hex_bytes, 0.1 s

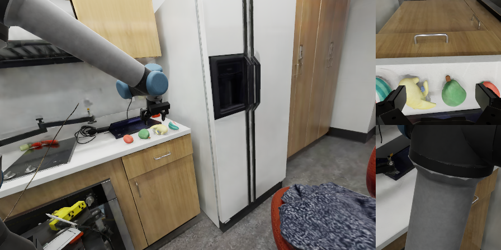R -207 222 794, -24 88 41, -87 0 -50, 85. Camera 355, -4 32 95, 99 13 0

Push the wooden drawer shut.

7FF806804800800800000
